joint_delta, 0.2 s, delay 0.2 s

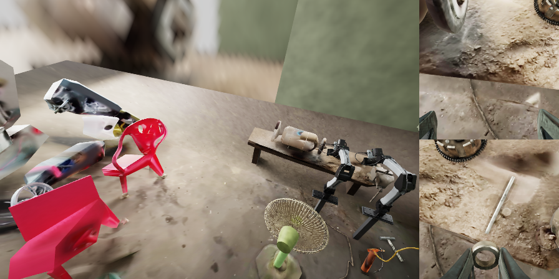R joints 22 87 80 -47 1 7, 370 -47 213, 55 21 -81, 28 -96 -5, 22. L joints 5 71 75 -57 0 0, 318 230 244, 59 6 -80, 9 -100 -1, 80. Camera -1433 667 1517, 70 35 -62, 45 -89 0

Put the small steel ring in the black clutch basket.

R520771736569496456496 L500500500500500500499
